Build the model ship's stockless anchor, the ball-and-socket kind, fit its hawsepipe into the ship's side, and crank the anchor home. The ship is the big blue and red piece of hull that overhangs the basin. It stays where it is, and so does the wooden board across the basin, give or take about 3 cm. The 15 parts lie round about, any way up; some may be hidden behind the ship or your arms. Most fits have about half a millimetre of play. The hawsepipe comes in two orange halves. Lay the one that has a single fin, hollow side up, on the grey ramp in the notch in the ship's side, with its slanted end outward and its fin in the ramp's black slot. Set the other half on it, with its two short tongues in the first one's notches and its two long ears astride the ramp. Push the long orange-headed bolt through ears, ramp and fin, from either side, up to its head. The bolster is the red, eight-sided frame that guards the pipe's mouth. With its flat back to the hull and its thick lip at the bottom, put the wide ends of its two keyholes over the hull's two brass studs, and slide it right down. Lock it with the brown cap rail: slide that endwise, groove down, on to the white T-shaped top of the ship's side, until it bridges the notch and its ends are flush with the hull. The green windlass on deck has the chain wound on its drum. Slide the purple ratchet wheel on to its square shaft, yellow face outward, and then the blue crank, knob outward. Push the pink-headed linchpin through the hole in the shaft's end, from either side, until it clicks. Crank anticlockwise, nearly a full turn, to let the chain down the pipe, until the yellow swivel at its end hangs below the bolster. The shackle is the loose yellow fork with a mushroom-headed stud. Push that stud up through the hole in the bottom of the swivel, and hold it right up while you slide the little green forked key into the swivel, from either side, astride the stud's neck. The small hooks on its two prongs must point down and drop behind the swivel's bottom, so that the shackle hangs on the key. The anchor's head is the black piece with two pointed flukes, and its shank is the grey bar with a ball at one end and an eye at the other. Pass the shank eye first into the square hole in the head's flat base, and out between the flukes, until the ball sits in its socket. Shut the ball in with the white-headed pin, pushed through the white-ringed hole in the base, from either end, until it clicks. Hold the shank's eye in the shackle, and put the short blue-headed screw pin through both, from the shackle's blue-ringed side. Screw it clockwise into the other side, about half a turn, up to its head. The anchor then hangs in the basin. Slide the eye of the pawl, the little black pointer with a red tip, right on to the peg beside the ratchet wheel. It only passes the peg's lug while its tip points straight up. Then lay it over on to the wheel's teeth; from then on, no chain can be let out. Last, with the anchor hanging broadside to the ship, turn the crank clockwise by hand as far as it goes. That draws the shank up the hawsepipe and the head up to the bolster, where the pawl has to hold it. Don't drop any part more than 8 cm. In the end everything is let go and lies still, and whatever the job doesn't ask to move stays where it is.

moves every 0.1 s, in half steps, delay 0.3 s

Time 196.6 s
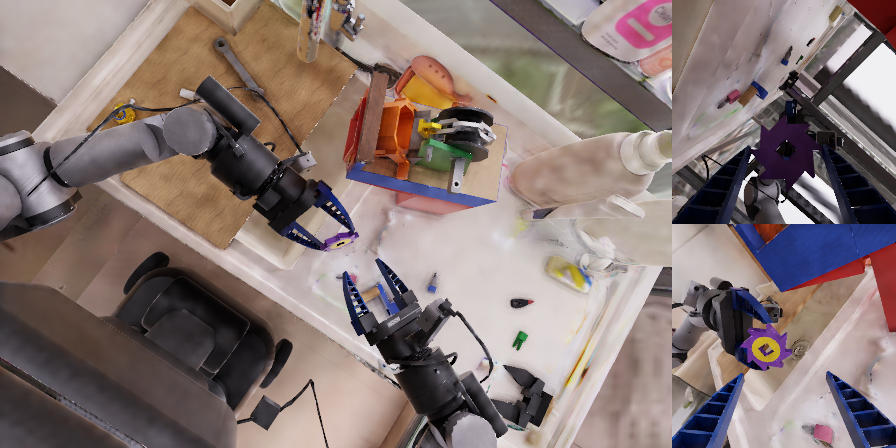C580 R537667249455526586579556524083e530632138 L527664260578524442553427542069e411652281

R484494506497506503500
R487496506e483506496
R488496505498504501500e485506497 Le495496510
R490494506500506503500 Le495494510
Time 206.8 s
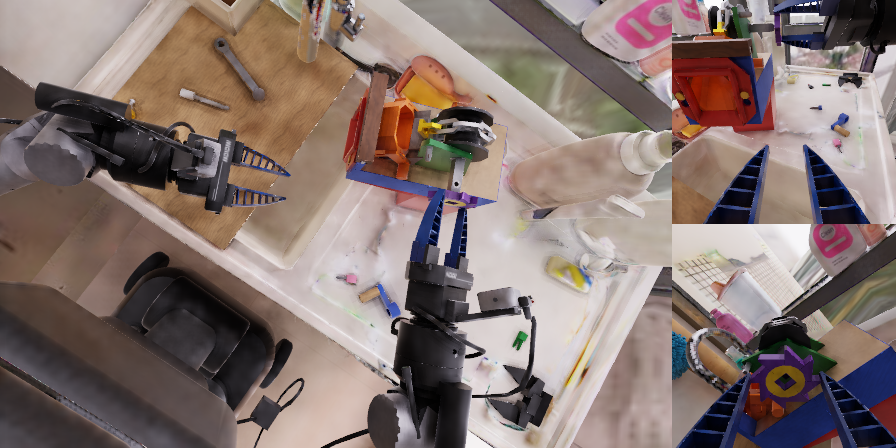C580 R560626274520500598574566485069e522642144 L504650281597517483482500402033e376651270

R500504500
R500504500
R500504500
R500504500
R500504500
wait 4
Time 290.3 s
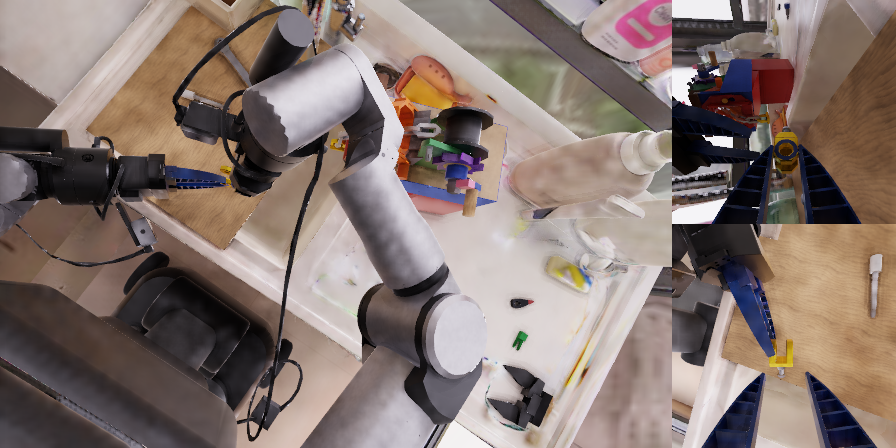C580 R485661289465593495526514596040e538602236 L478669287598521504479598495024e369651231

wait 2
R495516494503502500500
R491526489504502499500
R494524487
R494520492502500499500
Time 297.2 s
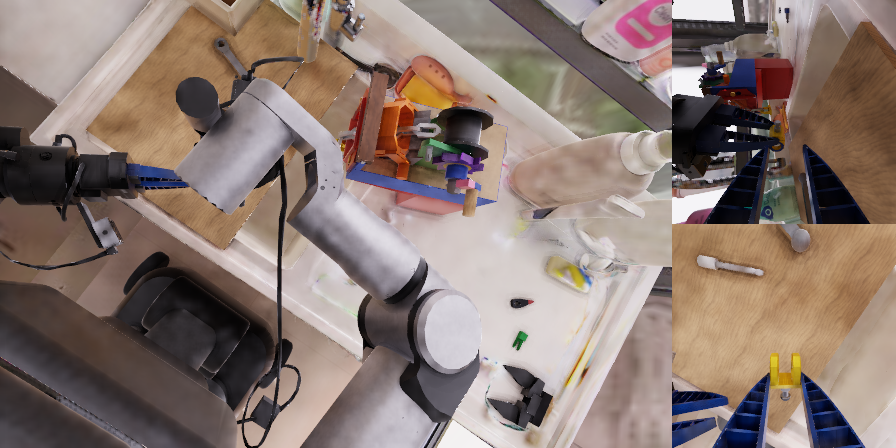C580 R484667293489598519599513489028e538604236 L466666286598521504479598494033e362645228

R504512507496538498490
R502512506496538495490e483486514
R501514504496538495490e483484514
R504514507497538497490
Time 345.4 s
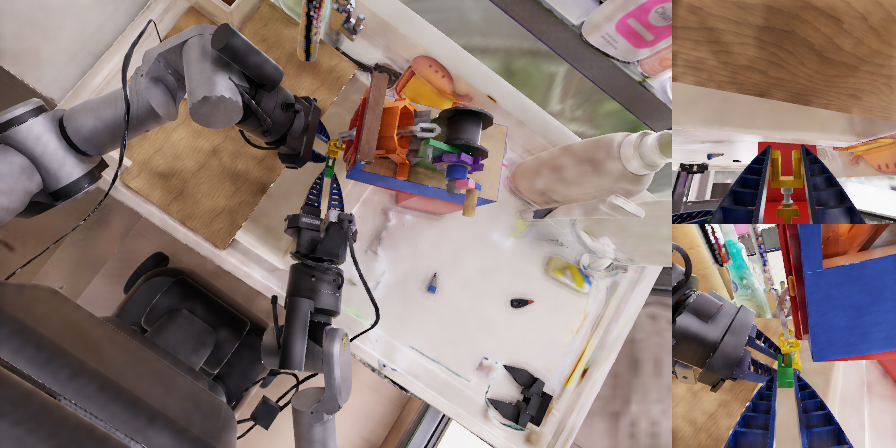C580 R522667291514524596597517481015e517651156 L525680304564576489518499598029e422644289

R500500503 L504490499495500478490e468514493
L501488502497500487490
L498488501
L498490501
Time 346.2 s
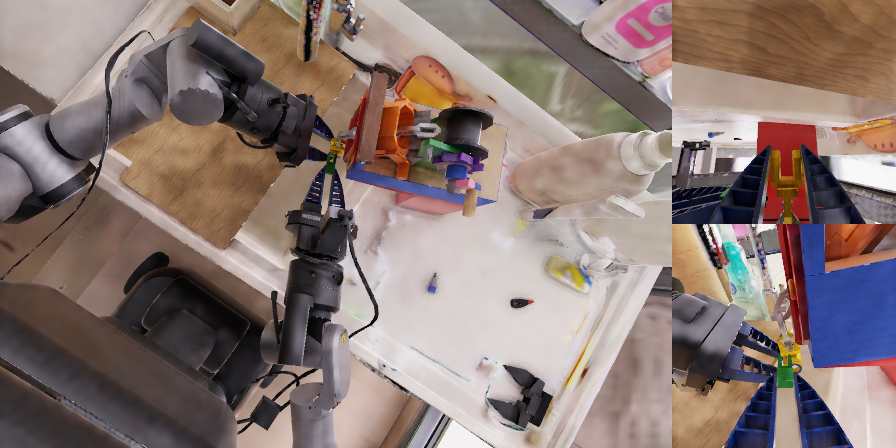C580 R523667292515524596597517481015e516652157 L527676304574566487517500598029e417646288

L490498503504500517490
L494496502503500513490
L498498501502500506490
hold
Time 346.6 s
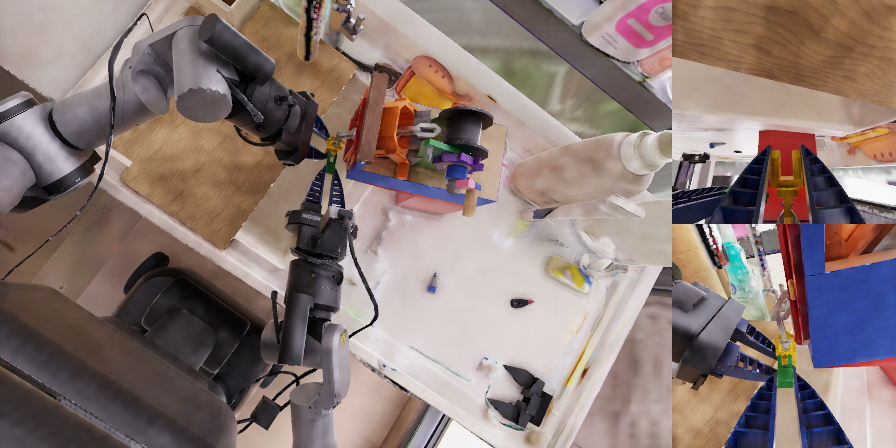C580 R523667292515524596597517481015e516652157 L524675304565575489517500598029e420643291

hold
hold
hold
R502498506
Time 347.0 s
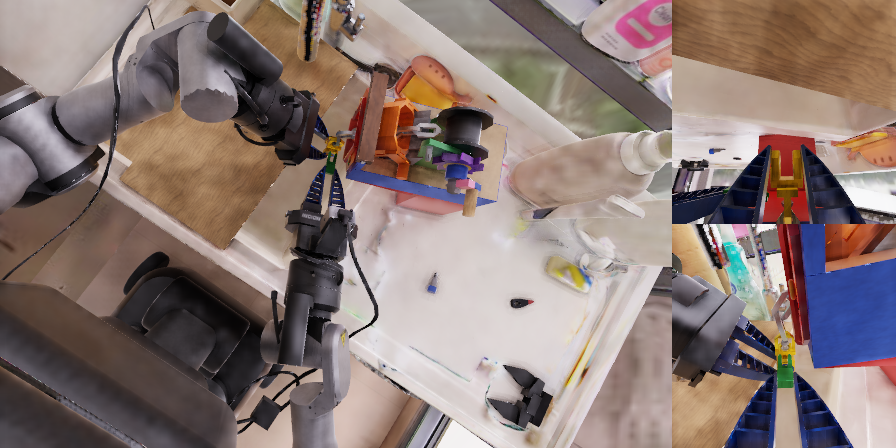C580 R523668292515524596597517481015e516652157 L524675304562578489517500598029e422641292

R506498510499500496490
R504498507
hold
hold
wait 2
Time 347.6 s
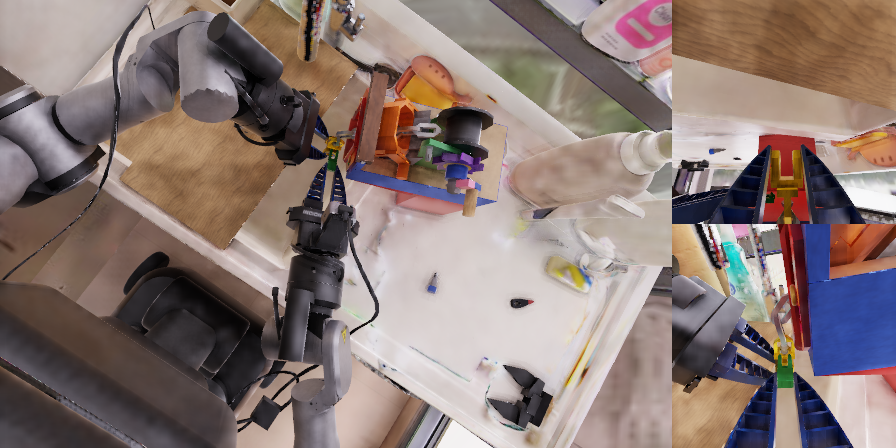C580 R523667293515524596597515481015e517652158 L524675304562578490517499598029e422641292

R501498502
R501498504499500498490
R502498506496498498490
R501498507
R501496507
R501500507
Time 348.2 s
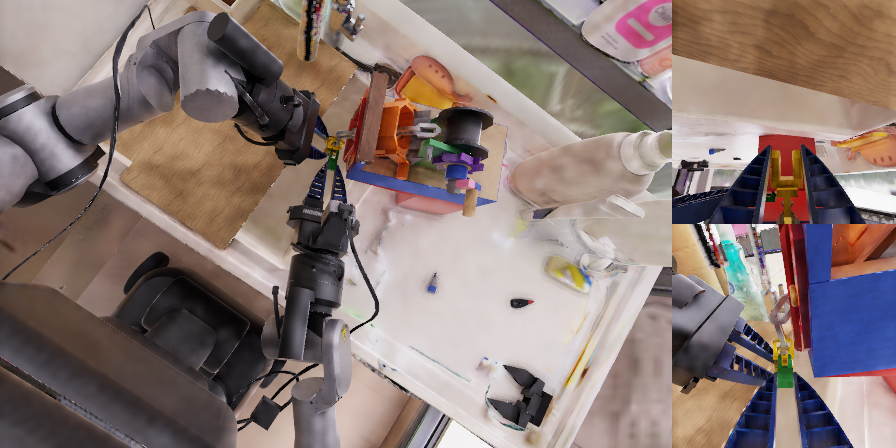C580 R524667294516525596597514480015e517652159 L524675304562578490517499598029e422641292

R502502506
R501502507
R501502507
R501500507
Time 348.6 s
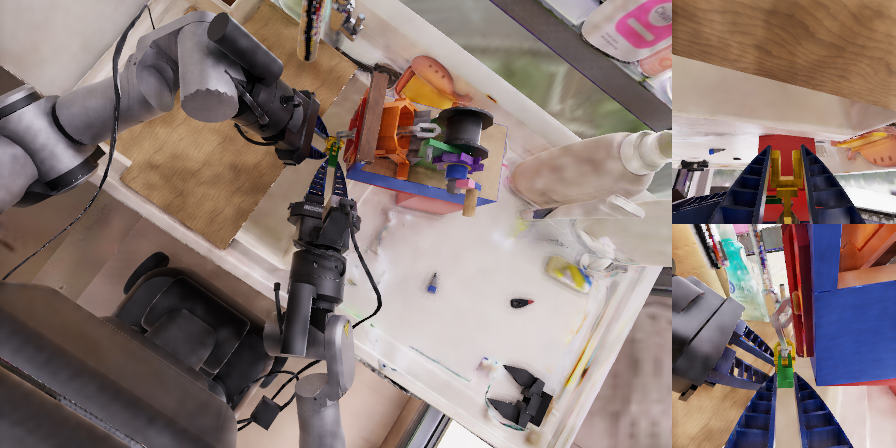C580 R524667295515525596597514481015e519652161 L524675304562578490517499598029e422641292

R501500504
hold
hold
hold
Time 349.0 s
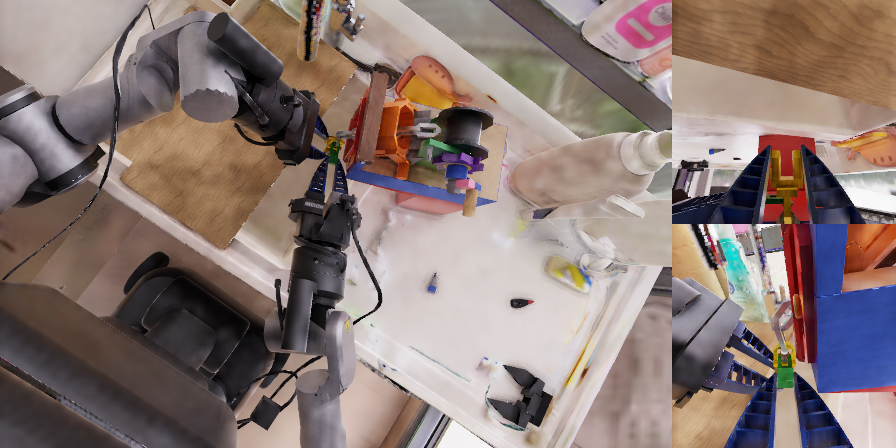C580 R524667296515525596597514481015e519652162 L524675304562578490517499598029e422641292

R501502504
R502500509
R503500513
R503500513
R501500507
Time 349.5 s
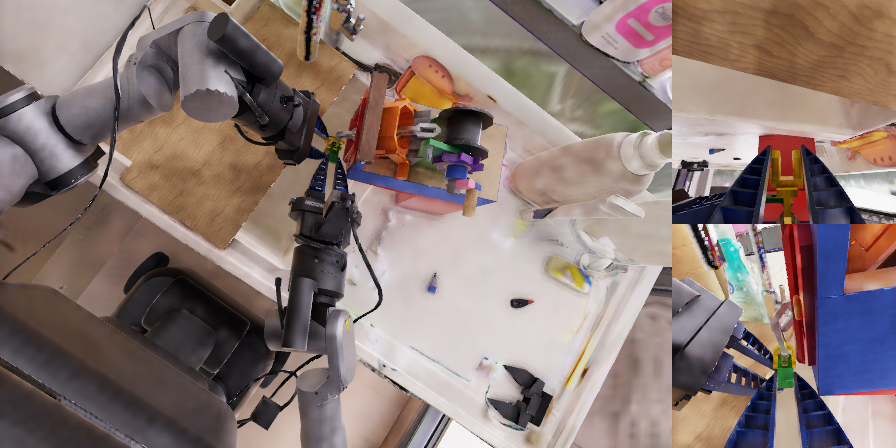C580 R524667297515525596597514481015e520652163 L524675304562578490517499598029e422641292

R501500507
R502500509
R501504507 L500502500
R500506503 L503504500
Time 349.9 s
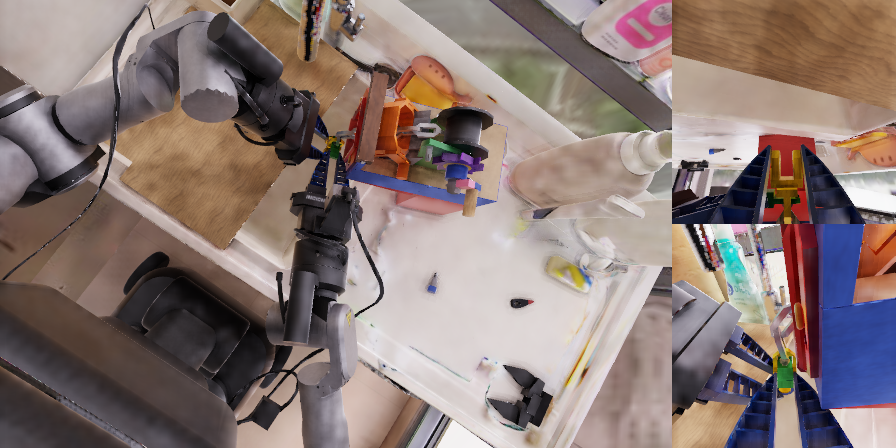C580 R525667299515525596597514481015e520653165 L524675304562578490517499598029e422641292

R501504502
hold
L503498497
L503498497
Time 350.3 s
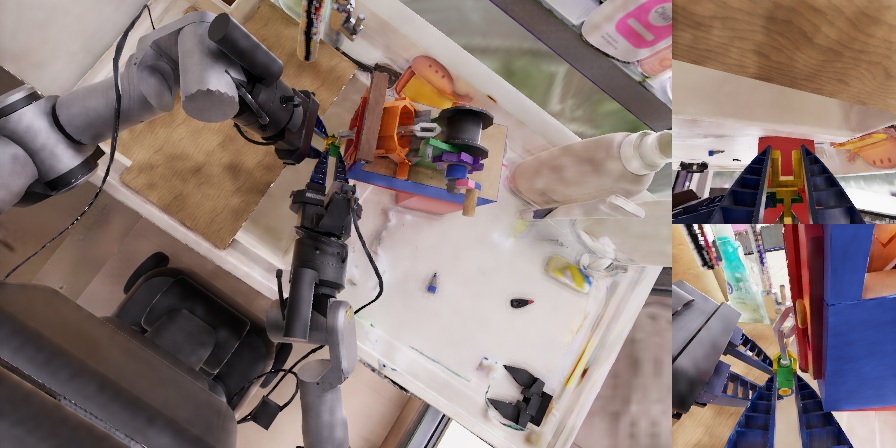C580 R525668300515526596597514481015e520653166 L524676305561578490517499599029e422641292

L503498497
L503498497
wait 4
R500502500 L502500499
R500504500 L502502499
R500504500
hold
hold
hold
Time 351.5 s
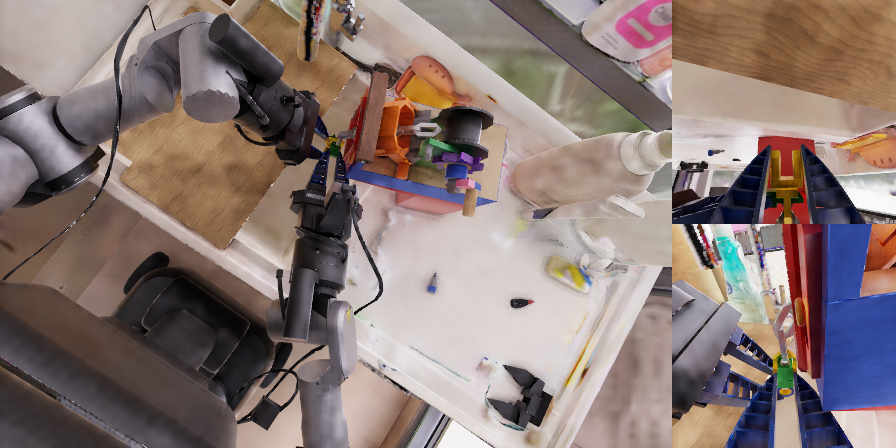C580 R525668300515525596597514481015e520653166 L524676305562578490517499599029e422641292

hold
L499502498500500500514
L499502498500500500508
L497502500500500500506
L496504501
L496504501
L497504503
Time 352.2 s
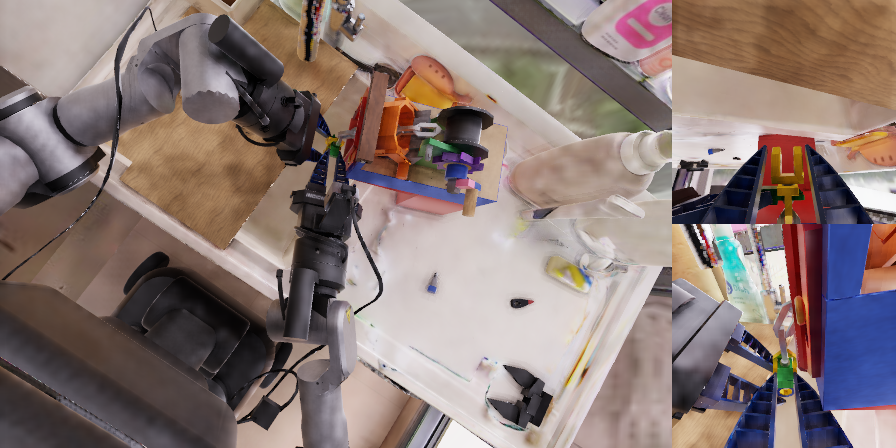C580 R525668300515525596597514481015e520653166 L525675304563577490517499598037e422641292

L497504503
L497504503
L496504501
L496504501
L497504503
L497504503
L496502501
L496502501
L496502501
L497502503
L497502503
L496502501
L496502501
R500502500500500500514 L487492503
R500502500500500500507 L480482504
R497502487500500500505 L478478508
R495500475 L481482506
R495500473 L482488507
R499500483 L487496506
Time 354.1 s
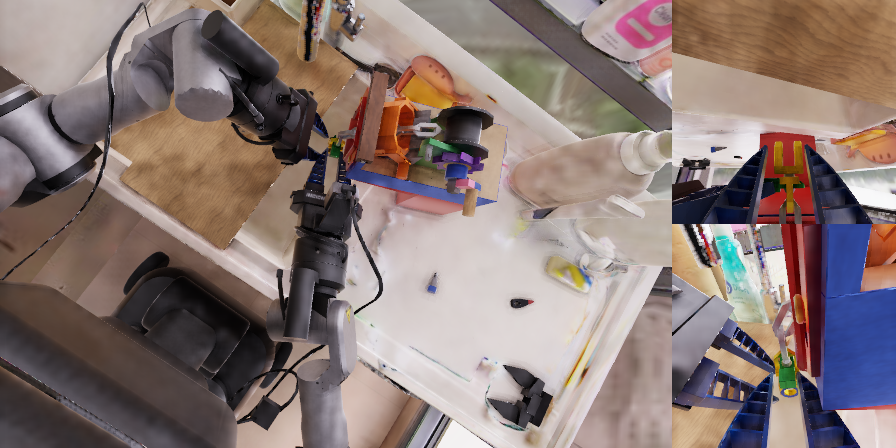C580 R525668300515525596597514481022e520653165 L523673304563577489518499598036e421641293

R498500486 L487498506
R498498486 L487496506
R498498486 L487496506
R498498486 L487496506
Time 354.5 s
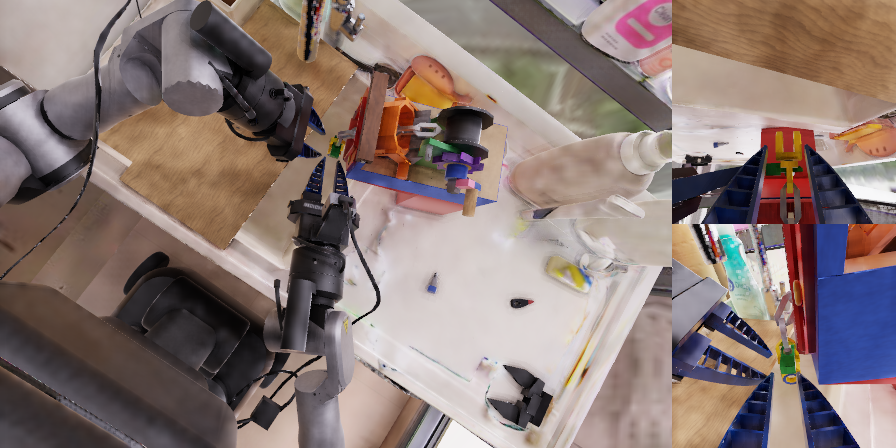C580 R524669296515526596597514481022e518652161 L521670305563577489518499598036e419640294

R500498484 L487496506
R501498486 L487498506
R501498489 L488500505
R500498494 L491502505
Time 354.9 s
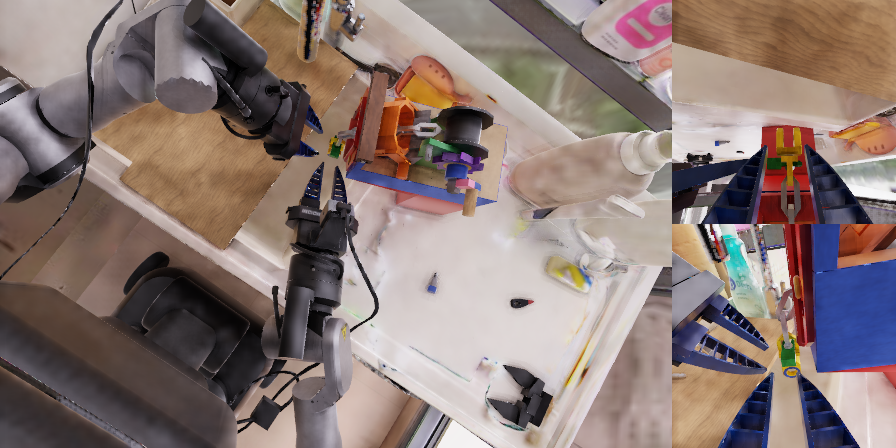C580 R523669293515526596597514481022e518652159 L520668305563577489518499598036e418640294

L493504504
L494504505
L494504505
L494504505
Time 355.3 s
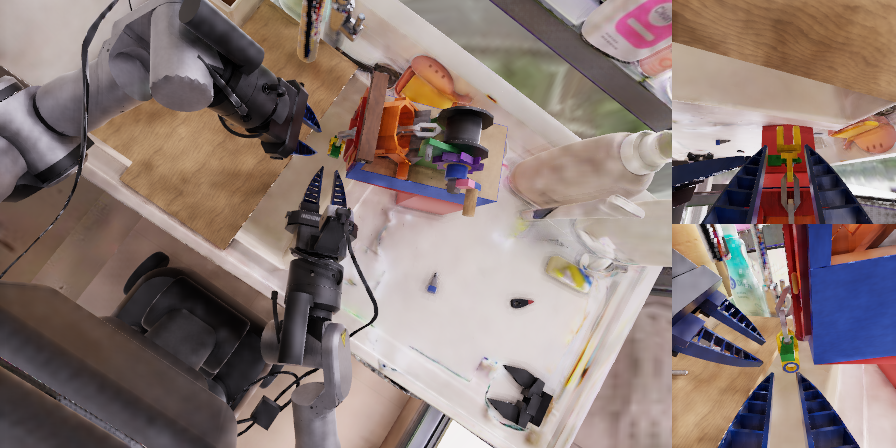C580 R523668292515526596597514481022e517651157 L519668305563577489518499598036e418640294

L494504505
L494504505
L495502504
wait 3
Le514516480
Le532530460
L503500495e541534449
L502500496e544530447
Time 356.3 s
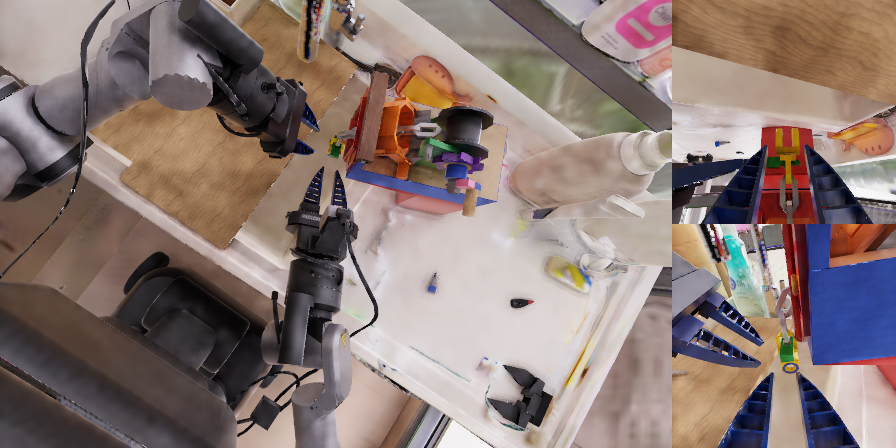C580 R523668292515525596597514481022e517651157 L518668306562578490517499598036e419640293

L502500496e547524447
L503498495e548518446
L505498496e509504489
L503498497e509502489
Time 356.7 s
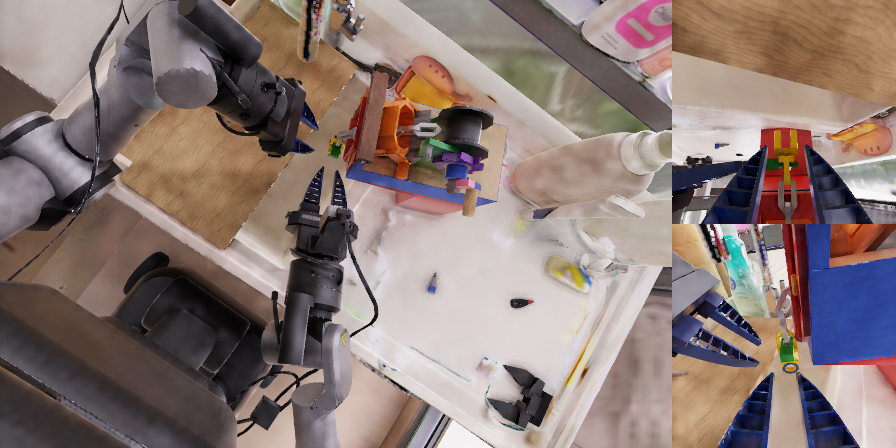C580 R523668292515525596597514481022e517651157 L518668306562578490518498598036e426646285

L497502503e491498508
L503500495e509502489
Le491498508
L503498495e508502491
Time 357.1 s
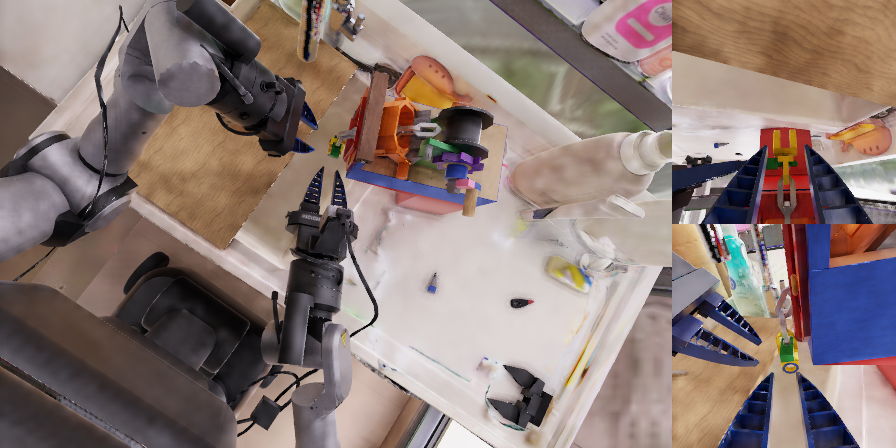C580 R523668292515525596597514481022e517651157 L518668306562578490517499599036e430648280

Le491498508
L503498495e509502489
Le491498508
L503498495e509502489
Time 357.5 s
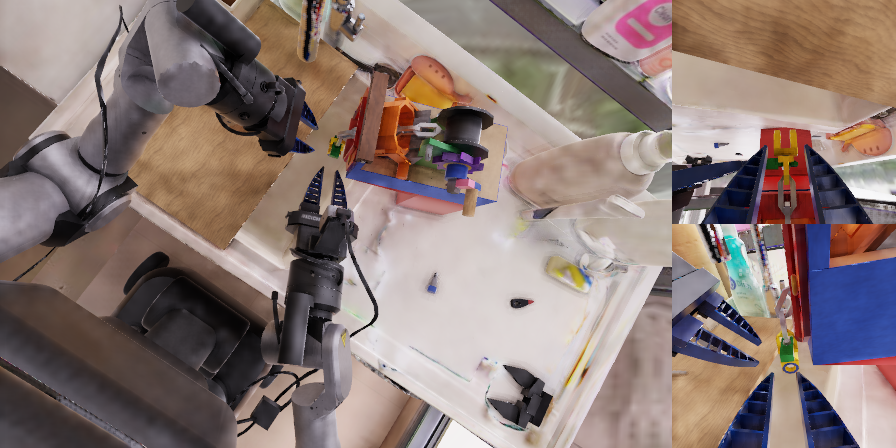C580 R523668292515525596597514481022e517651157 L518668306562578490517499598036e430648280

Le491498508
L505498496e508502491
L498502501e491498508
L503500495e509502489
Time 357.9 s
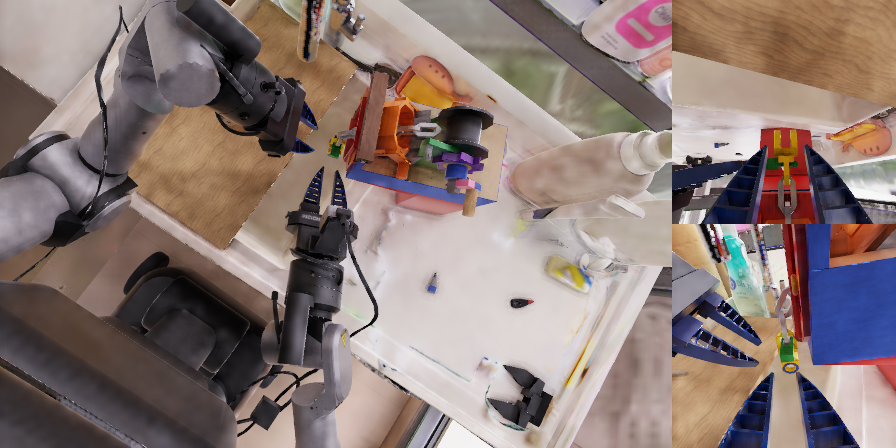C580 R523668292515525596597514481022e517651157 L518668306562578490517499598036e430648280

Le491498508
L502500496e509502489
L497502503e491498508
L503498495e509502489
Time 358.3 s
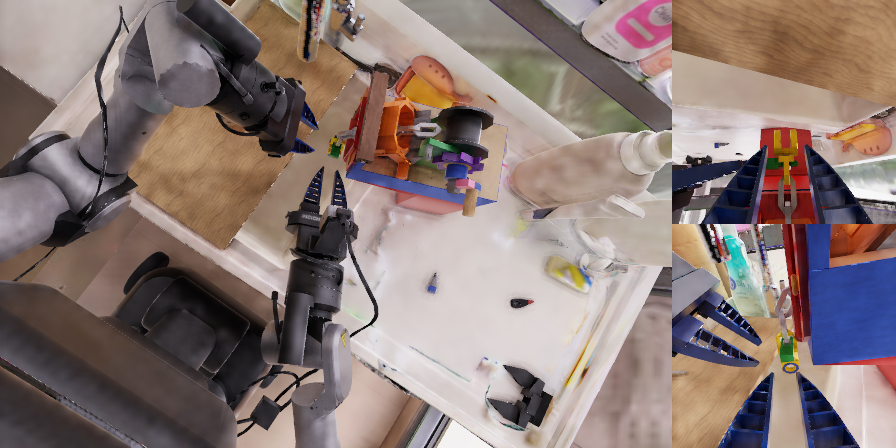C580 R523668292515525596597514481022e517651157 L518668306562578490517499599036e430648280

Le492498509
L505498496e509502489
Le492498509
L503498495e509502489
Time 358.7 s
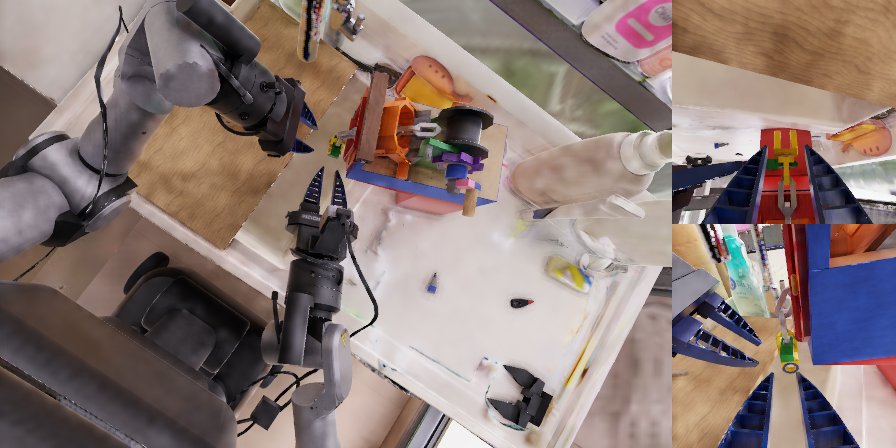C580 R523668292515525596597514481022e517651157 L518668306562578490517499599036e430648280

Le491498508
L503498495e508502491
Le491498508
L505498496e509502489
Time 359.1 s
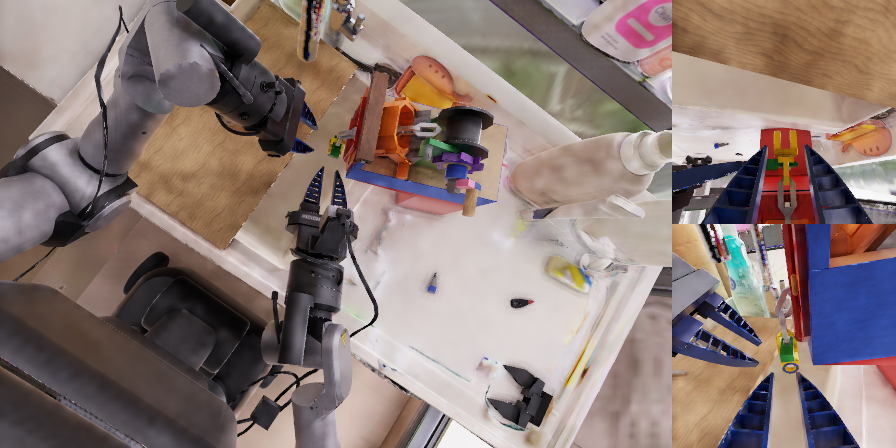C580 R523668292515525596597514481022e517651157 L518668306562578490517499599036e430648280

Le492498509
L503498495e509502489
Le491498508
L503498495e508502491
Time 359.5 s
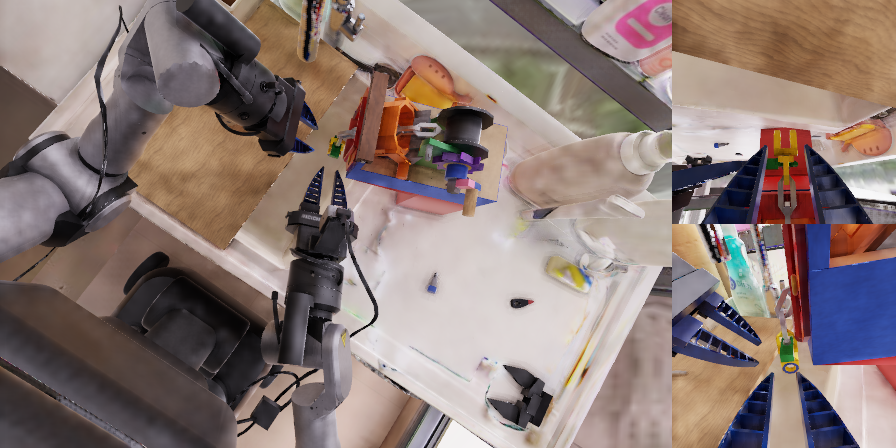C580 R523668292515525596597514481022e517651157 L518668306562578490517499599036e430648280

Le491498508
L505498496e509502489
Le491498508
L503500495e509502489
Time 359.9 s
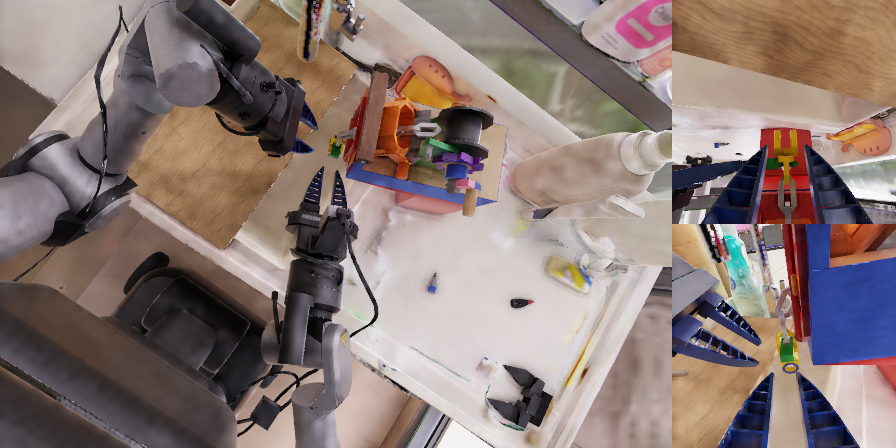C580 R523668292515525596597514481022e517651157 L518668306562578490517499599036e430648280

Le491498508
L503498495e508502491
Le491498508
L503498495e509502489
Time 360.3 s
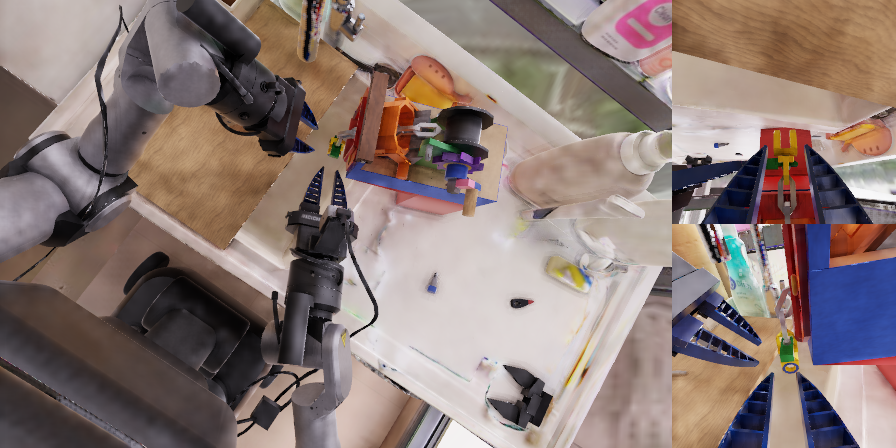C580 R523668292515525596597514481022e517651157 L518668306562578490517499599036e430648280

Le491498508
L505498496e509502489
Le491498508
L503498495e509502489
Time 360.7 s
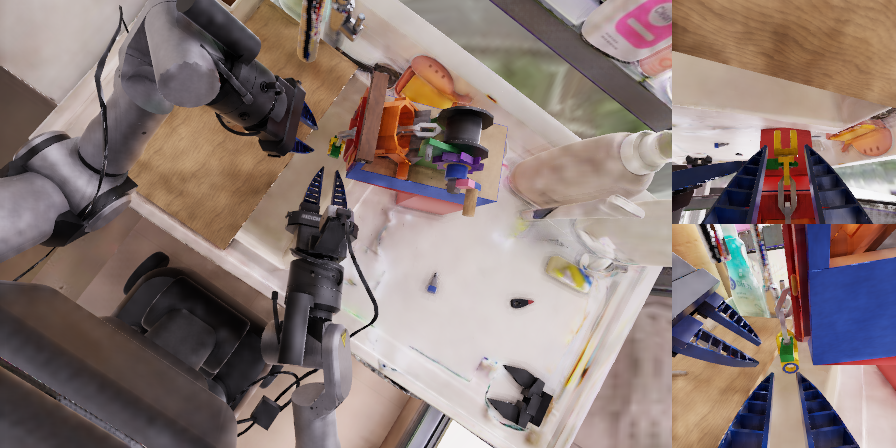C580 R523668292515525596597514481022e517651157 L518668306562578490517499599036e430648280

Le491498508
L503498495e508502491
Le491498508
L505498496e509502489
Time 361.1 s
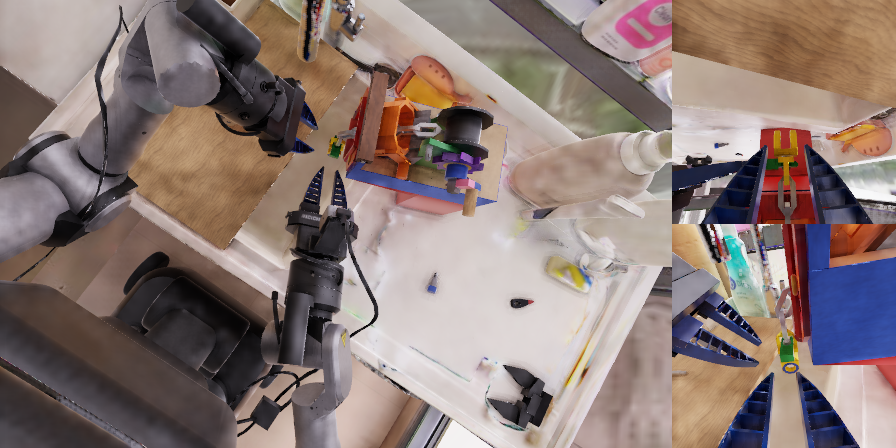C580 R523668292515525596597514481022e517651157 L518668306562578490517499599036e430648280

Le491498508
L503498495e509502489
Le491498508
L503498495e508502491
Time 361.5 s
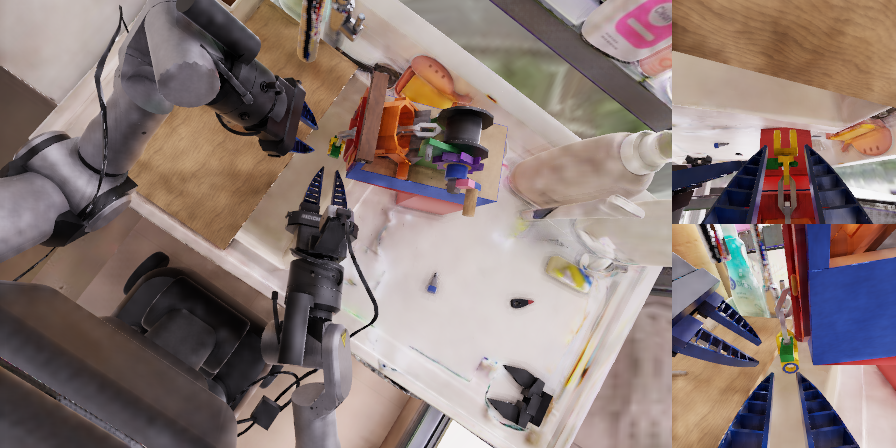C580 R523668292515525596597514481022e517651157 L518668306562578490517498598036e430648280

Le491498508
L505498496e509502489
Le491498508
L503500495e509502489
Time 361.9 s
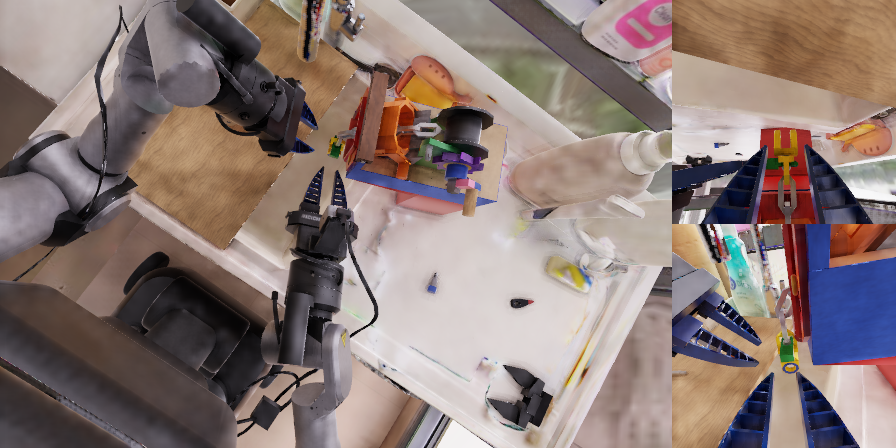C580 R523668292515525596597514481022e517651157 L518668306562578490517499599036e430648280

hold
L503498495
hold
hold
